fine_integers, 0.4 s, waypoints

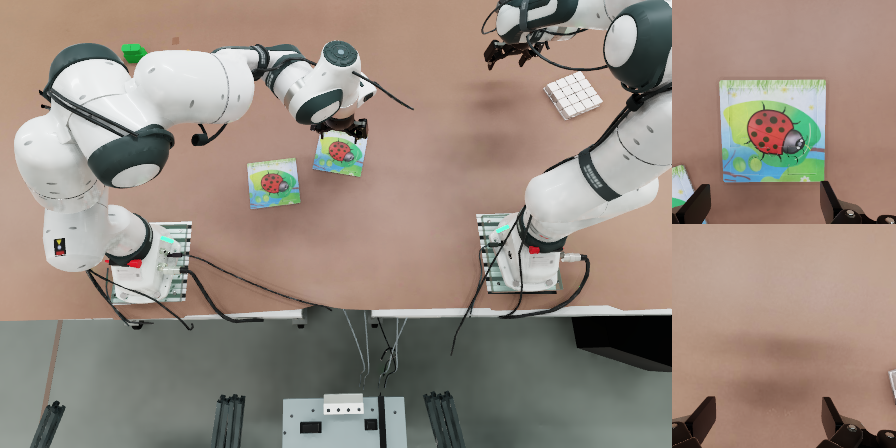R 489 -515 121, 0 0 -100, 7 -100 0, 89. L 269 -22 121, 1 0 -100, -20 -98 0, 89. Camera -300 -1 1165, 30 0 -96, -3 -100 -1
48859,-51512,12138,31379,1122,-24,8932,26908,-2152,12111,-31222,3230,-174,8924

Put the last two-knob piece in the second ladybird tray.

48859,-51520,12137,31381,1124,-36,8934,26726,-2141,12209,-31194,3430,91,8873
